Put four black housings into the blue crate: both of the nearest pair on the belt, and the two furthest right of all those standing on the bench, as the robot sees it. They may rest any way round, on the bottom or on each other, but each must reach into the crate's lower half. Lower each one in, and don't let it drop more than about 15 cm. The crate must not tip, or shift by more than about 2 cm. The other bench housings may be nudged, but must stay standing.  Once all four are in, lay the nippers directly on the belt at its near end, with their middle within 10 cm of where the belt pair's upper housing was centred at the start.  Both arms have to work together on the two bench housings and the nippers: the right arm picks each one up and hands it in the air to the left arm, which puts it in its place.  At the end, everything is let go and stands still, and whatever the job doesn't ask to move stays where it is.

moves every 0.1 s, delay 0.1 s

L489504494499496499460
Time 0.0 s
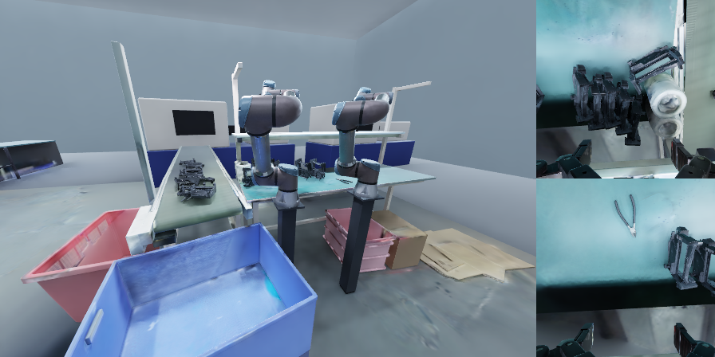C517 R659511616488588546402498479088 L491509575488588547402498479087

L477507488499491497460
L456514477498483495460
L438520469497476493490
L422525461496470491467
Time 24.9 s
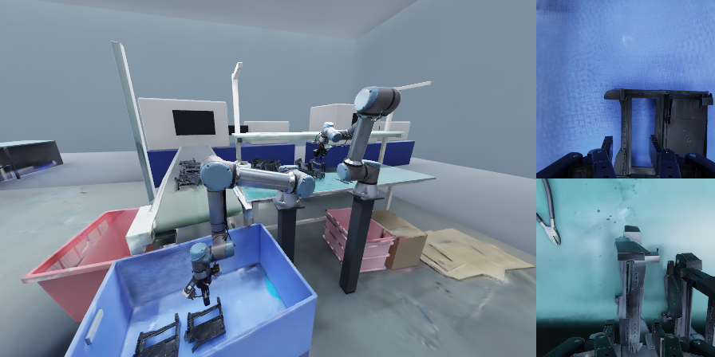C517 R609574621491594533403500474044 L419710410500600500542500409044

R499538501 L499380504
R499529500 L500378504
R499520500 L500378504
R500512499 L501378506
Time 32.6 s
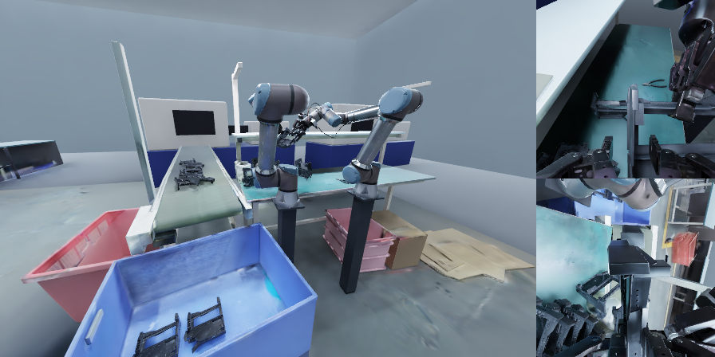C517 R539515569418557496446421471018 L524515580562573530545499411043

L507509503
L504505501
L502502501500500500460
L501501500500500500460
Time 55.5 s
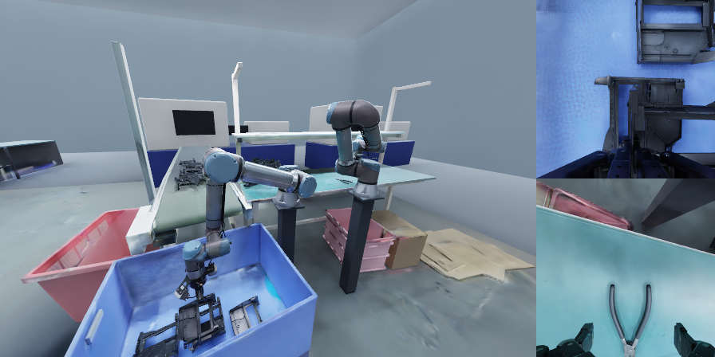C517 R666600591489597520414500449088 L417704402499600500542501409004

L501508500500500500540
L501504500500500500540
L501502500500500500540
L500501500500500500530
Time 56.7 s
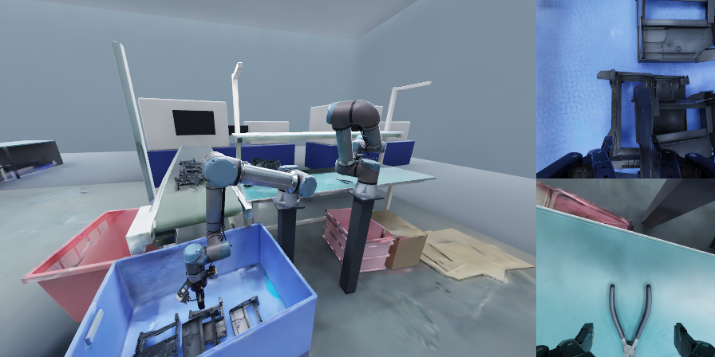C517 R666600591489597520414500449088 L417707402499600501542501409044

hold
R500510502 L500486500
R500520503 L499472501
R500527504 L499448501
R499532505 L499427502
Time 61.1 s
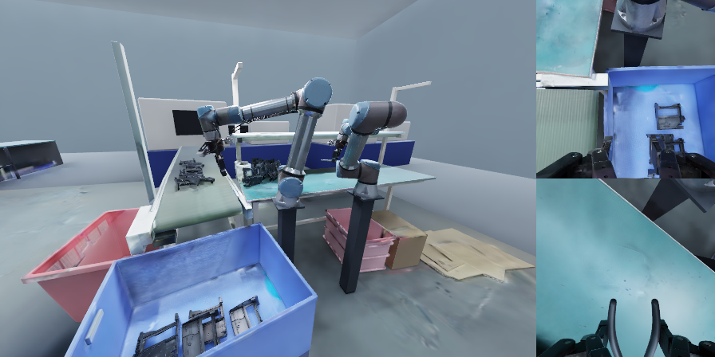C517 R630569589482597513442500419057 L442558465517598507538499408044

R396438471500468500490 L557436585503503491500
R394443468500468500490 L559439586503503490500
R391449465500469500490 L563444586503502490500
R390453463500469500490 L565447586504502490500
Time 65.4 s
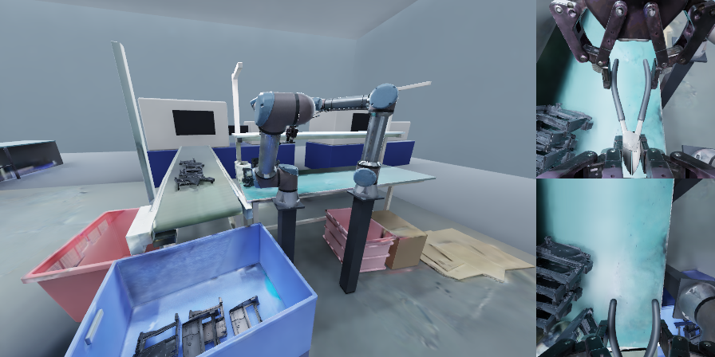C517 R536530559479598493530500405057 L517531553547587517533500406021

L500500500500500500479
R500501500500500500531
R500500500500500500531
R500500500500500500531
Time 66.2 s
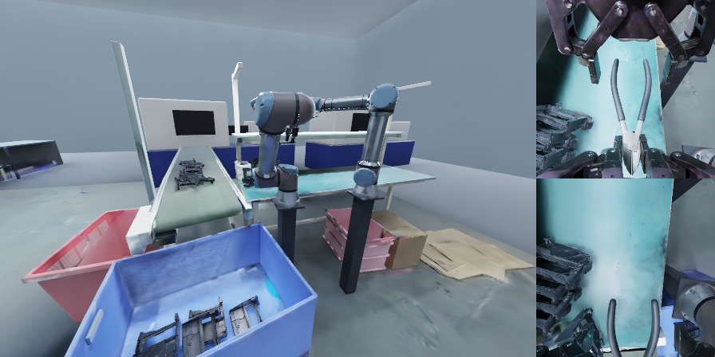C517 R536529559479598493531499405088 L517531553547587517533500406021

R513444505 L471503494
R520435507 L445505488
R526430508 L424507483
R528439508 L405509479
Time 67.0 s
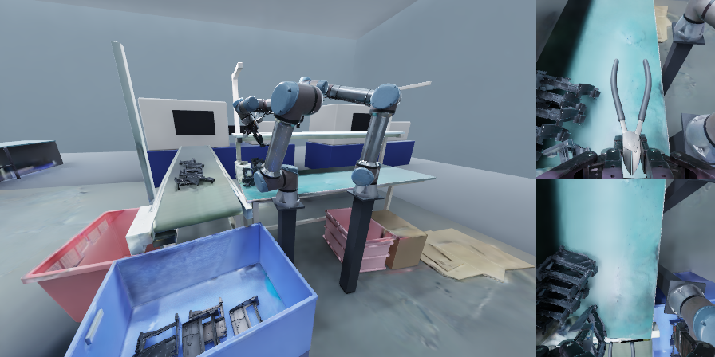C517 R545506562479598493531499405088 L487535547547587516533500405021

R504493502 L380520471
R502496501 L381525471
R501498501 L382530471
L383536471
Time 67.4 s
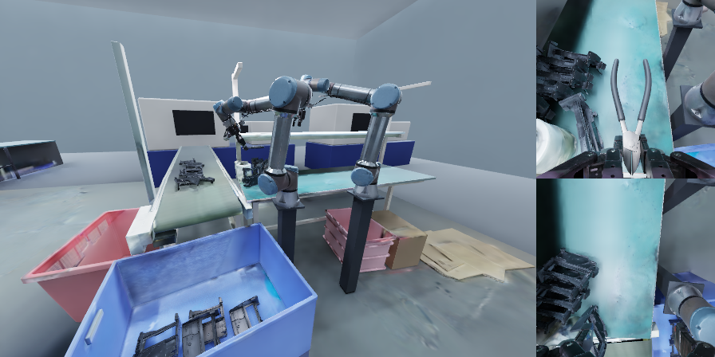C517 R546504562479598493531499405088 L458539541547587517533500405021

L385541472
L388549473
L390555474
L395563475
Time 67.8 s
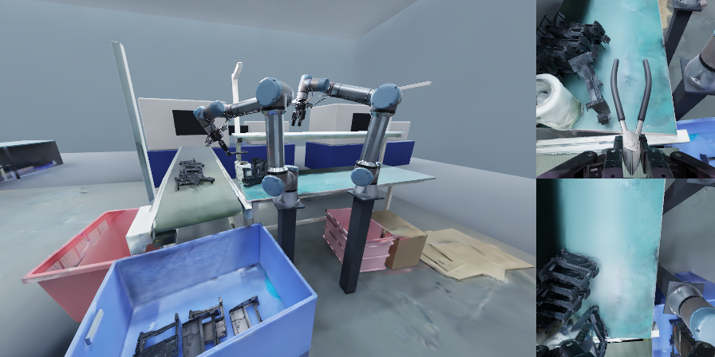C517 R546503562479598493531499405088 L431548535547587516533500405021

L399570476
L406579478
L411586479
L417591481
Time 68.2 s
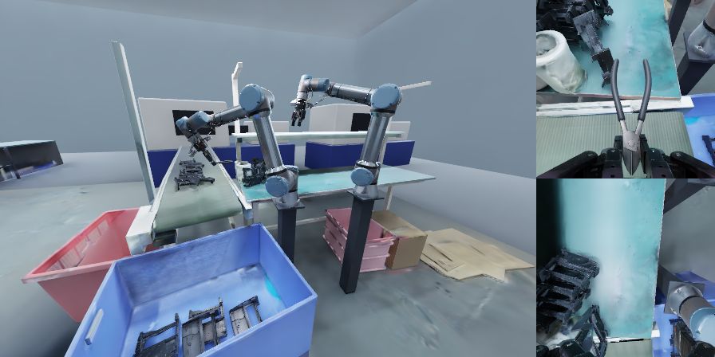C517 R546503563479598493530500405088 L406564529547587517533500405021

L420595482
L425596483
L428596483
L440588486
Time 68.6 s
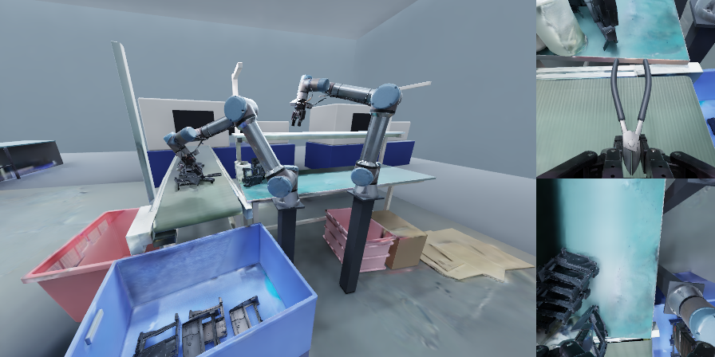C517 R546503562479598493531500405088 L385589525547587517533500405021

L452579488
L466568492
L476558494
L485551496
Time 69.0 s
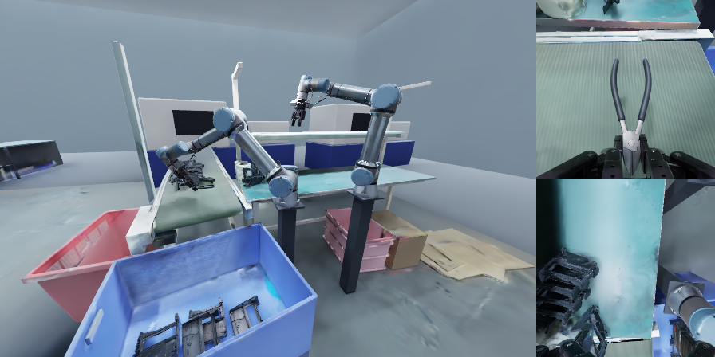C517 R546503562479598493531500405088 L374606522547587517533500405021

L490547497
L494535498
L496523499
L498514499
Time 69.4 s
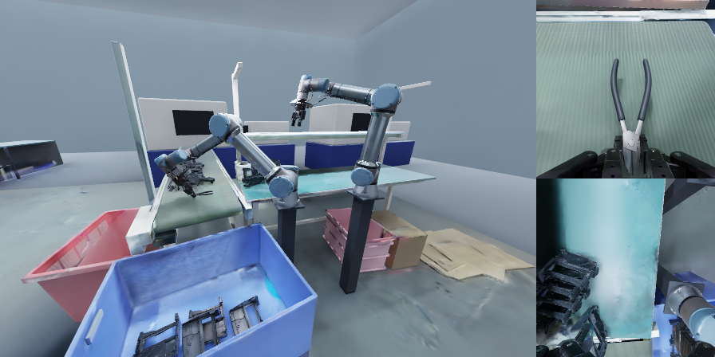C517 R546504562479598493531499405088 L371617522547587517533500405021

L499507500
L500504500500500500523
L500502500500500500523
L500501500500500500523
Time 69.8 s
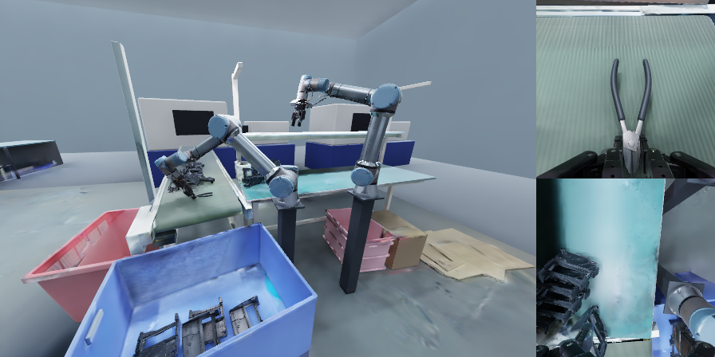C517 R546504562479598493531499405088 L371619522547587517533500405021

L500501499500500500523
L500500499500500500518
L501500499
hold
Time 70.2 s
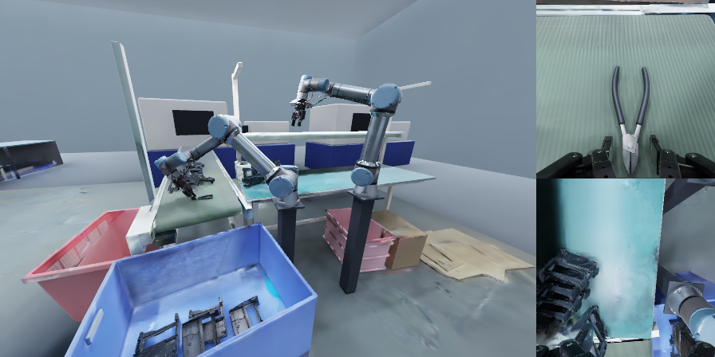C517 R546504562479598493531499405088 L371620522547587517533501405044

hold
hold
hold
L499498501
L499498501
L499498501
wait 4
L499491498
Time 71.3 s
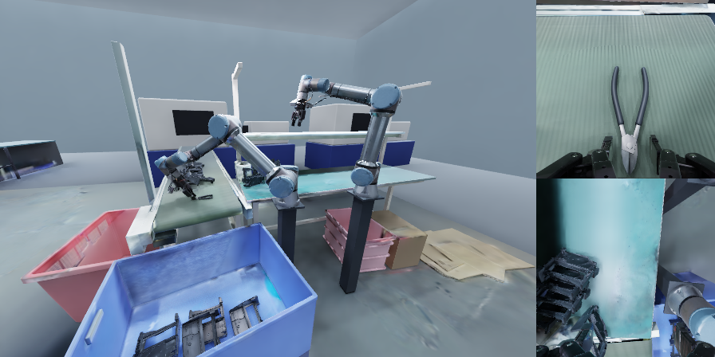C517 R546503562479598493531499405088 L371619521547587517533501405044

L498481496
L497463492
L495447488
L494437486
L494431485
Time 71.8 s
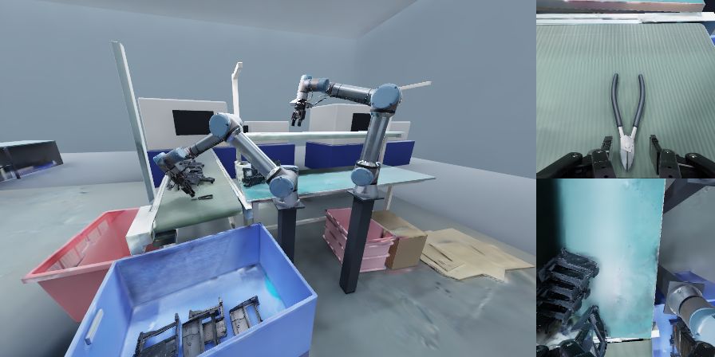C517 R546503562479598493531499405088 L370612520547587517533500405044

L495437486
L496445487
L497462490
L498476493
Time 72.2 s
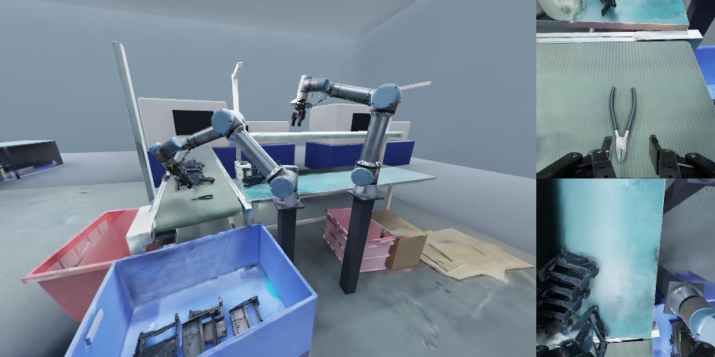C517 R546503562479598493531499405088 L369596517547587517533501405044

L499487496
L499494498
L500498498
hold
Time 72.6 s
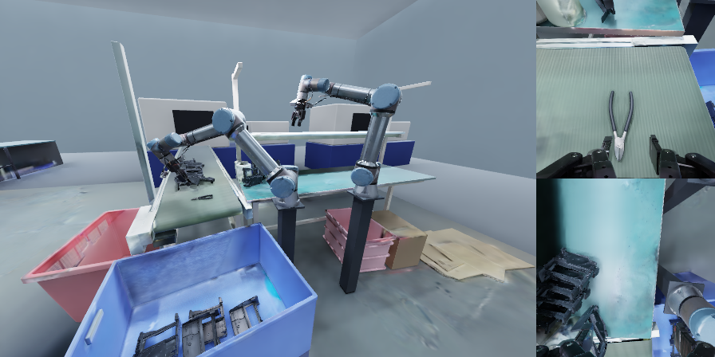C517 R546503562479598493531499405088 L369592516547587517533500405044

hold
hold
hold
hold
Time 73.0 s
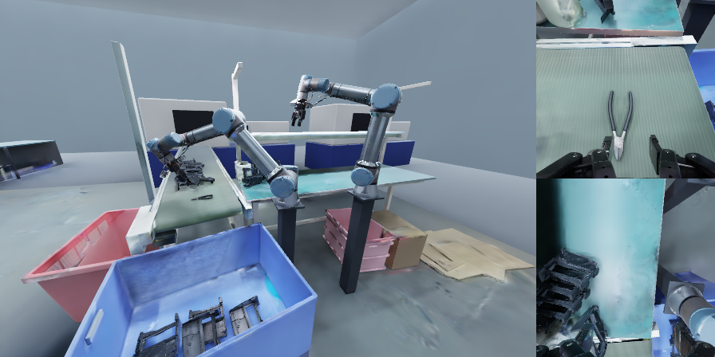C517 R546503562479598493531499405088 L369592516547587517533501405044

hold
hold
hold
hold
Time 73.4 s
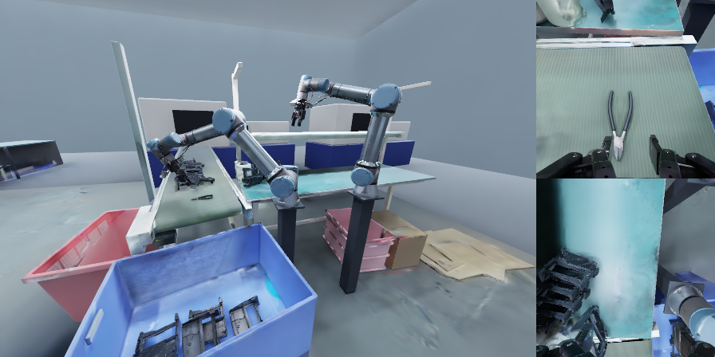C517 R546503562479598493531499405088 L369592516547587517533501405044

hold
hold
hold
hold
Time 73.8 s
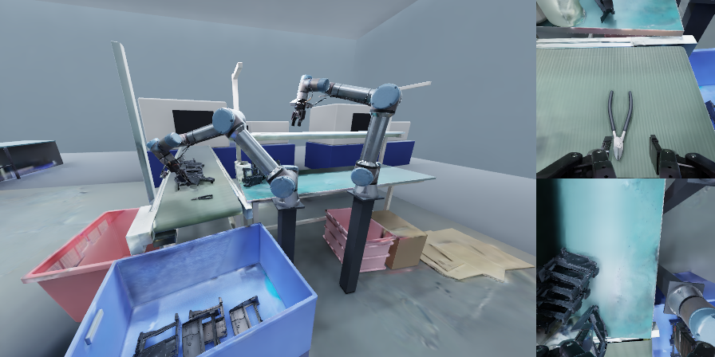C517 R546503562479598493531499405088 L369592516547587517533501405044

hold
hold
hold
hold
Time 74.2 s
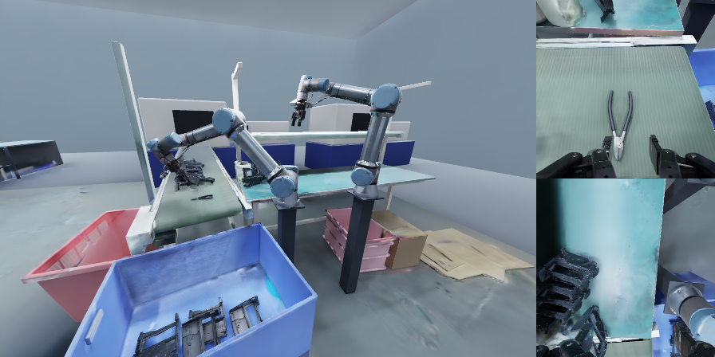C517 R546503562479598493531499405088 L369592516547587517533501405044

done
